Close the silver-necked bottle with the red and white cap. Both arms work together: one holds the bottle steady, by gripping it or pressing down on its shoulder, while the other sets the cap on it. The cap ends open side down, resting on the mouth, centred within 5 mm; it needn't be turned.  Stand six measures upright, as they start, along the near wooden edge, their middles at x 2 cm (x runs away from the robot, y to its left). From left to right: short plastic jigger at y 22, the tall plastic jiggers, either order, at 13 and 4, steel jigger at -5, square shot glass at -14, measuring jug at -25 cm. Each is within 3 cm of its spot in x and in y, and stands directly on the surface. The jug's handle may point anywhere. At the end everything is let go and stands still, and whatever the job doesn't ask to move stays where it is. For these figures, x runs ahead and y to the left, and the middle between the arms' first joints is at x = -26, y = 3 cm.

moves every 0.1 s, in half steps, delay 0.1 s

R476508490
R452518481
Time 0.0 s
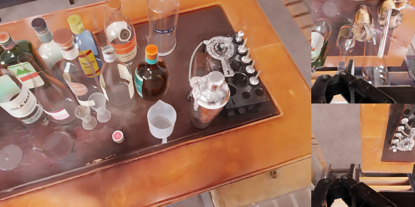C565 R609597338486588545405501470087e641550192 L360595259487588546404501471087e415551119

R426524470
R411528464
R405528462
R430520470
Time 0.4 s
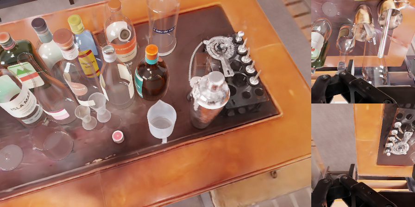C565 R600600335487589543405502469087e642550192 L360595259487588546404501471087e415551119

R432520471501498503500
R428520469500496504500
R416524467499494504500
R431520473499496504500
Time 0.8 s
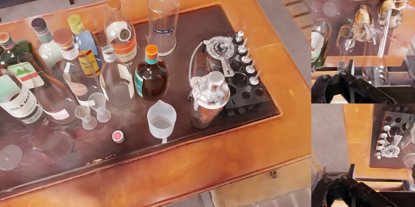C565 R590604330487589543406502467087e643551191 L360595259487588546404501471087e415551119

R429522474497494501500
R422524473497492503500
R411528471495490502500
R425524477495492502500
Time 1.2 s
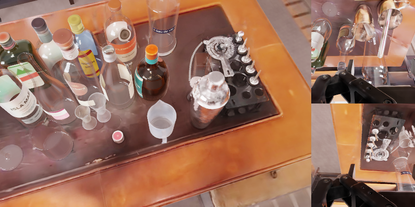C565 R580607326486590541407502463087e645550193 L360595259487588546404501471087e415551119

R423526476494492500500
R419526476494492500500
R408528472492490499500
R423520478493492501500
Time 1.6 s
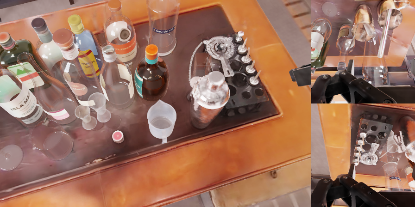C565 R570612321485591539409502458087e646547197 L360595259487588546404501471087e415551119

R418520478491490501500
R415520477491488501500
R403522472489486500500
R419518476492490499500
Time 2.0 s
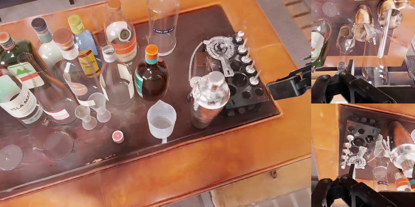C565 R560615317483592535412502453087e645542202 L360595259487588546404501471087e415551119

R415520477490490498492
R411524475490490498492
R400526471490488498494
R416522477489490500500
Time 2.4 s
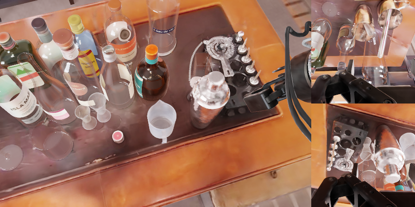C565 R549619313484594531415503447079e642537209 L360595259487588546404501471087e415551119

R414526478489488500495
R409528479489488500495
R399534477490486498495
R415528481490490498500
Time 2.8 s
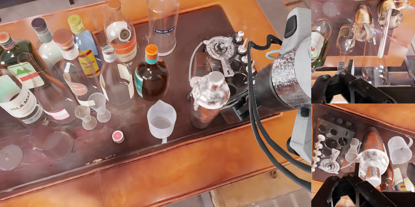C565 R539623310483595527419503441074e637532216 L360595259487588546404501471087e415551119

R413532485490490498494
R410534488490488498494
R403538489491488496500
R419532493493490497500
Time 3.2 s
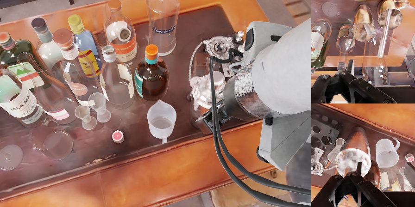C565 R528628306483596522423501436068e630528225 L360595259487588546404501471087e415551119

R418536501493490497495
R415540507493490495495
R408546509493488495500
R421538509495492496500
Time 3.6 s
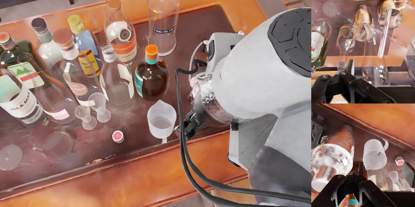C565 R518634304484597518428501431062e621525235 L360595259487588546404501471087e415551119

R418542510493492497495
R417546514493492495495
R408552515495490496500
R421542514494492498500
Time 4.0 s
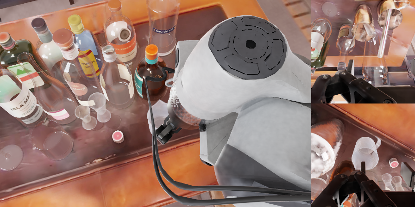C565 R509640305487598515432502427057e612524247 L360595259487588546404501471087e415551119

R419548515494492500500
R417550519494494500500
R410556520494492498500
R422546516494494500500
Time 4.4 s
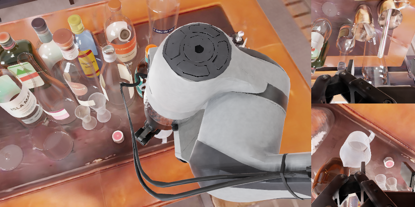C565 R499647306488598513436502423058e604527261 L360595259487588546404501471087e415551119

R421552514494496500500
R421556516
R416562516498498499500
R432552514
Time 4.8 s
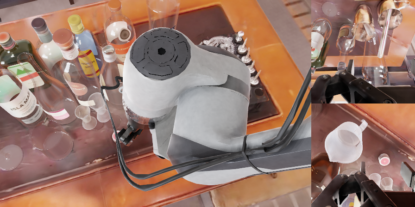C565 R490655308488599510438500421058e596532273 L360595259487588546404501471087e415551119

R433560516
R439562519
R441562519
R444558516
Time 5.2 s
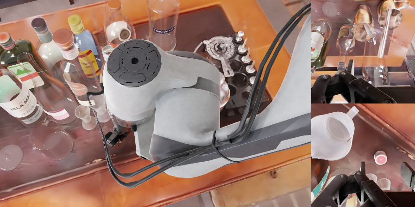C565 R482664309488599509439500421058e589539281 L360595259487588546404501471087e415551119

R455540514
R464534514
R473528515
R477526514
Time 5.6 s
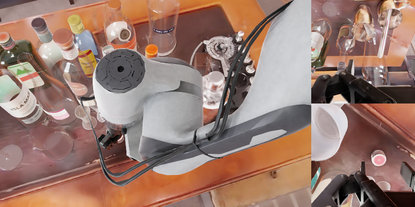C565 R478671310489599508439499421058e583544286 L360595259487588546404501471087e415551119

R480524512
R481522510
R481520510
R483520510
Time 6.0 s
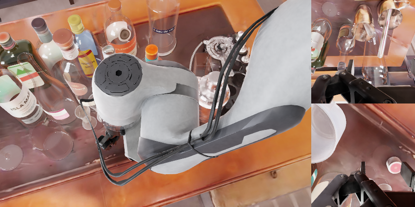C565 R477675310489599508439499421058e581546287 L360595259487588546404501471087e415551119

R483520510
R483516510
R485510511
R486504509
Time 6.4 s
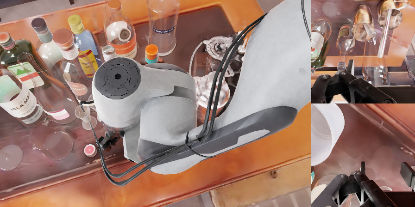C565 R476678310489599507439499421058e580548288 L360595259487588546404501471087e415551119

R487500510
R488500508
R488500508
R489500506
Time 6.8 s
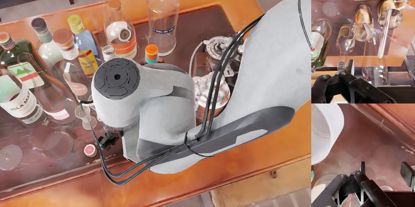C565 R476678311489599508439499421058e579548288 L360595259487588546404501471087e415551119

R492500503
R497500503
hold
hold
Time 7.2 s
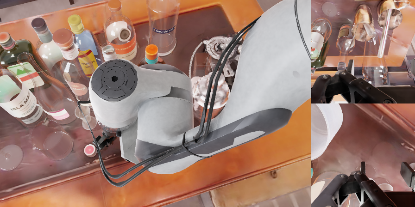C565 R474678311488599509438500421058e579549288 L360595259487588546404501471087e415551119

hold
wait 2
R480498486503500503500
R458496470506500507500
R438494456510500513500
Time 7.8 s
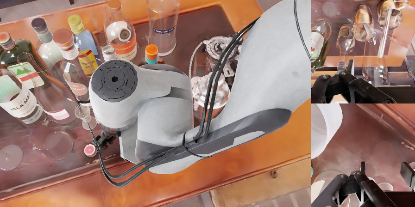C565 R473677311487599510438500421058e578549287 L360595259487588546404501471087e415551120

R426492447513500516500
R423498450511500515500
R424504454512500513500
R446506474507502509500
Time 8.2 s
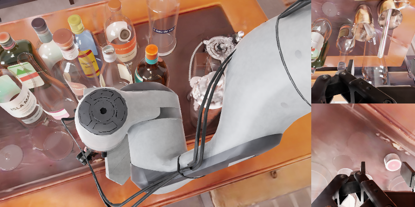C565 R463676303480597516439500421058e574550283 L360595259487588546404501471087e415551120

R467506491505502504500
R478528506
R480546518
R480558518
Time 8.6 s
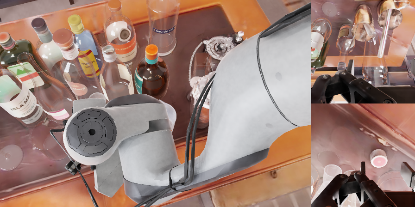C565 R458678300477596519438501421058e569553281 L360595259487588546404501471087e415551120

R477564514
R478554511
R481542510
R484522507
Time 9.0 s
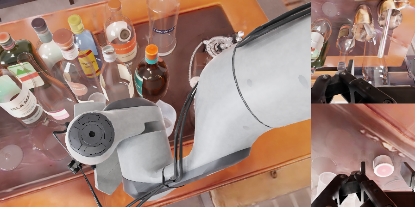C565 R456687302478596519438501421058e566559282 L360595259487588546404501471087e415551120

R490508504
R492500503
R495498502
R497498503499500502460
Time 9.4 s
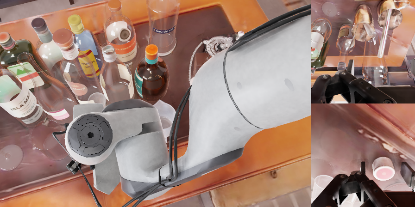C565 R455689302477596518438501421058e564561283 L360595259487588546404501471087e415551120

R497498503500500500460
R499500502500500500460
R499500502500500500460
R500502500500500500465
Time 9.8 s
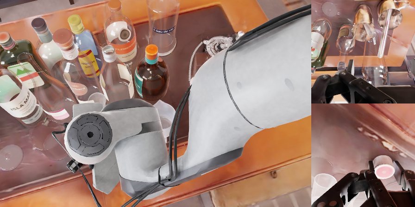C565 R454689303477596519438500421033e564561282 L360595259487588546404501471087e415551120

R500502500500500500468
R500500500500500500468
R500500500500500500468
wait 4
R500476500 L523508513
R500452500 L543514528
R506428507 L566522544
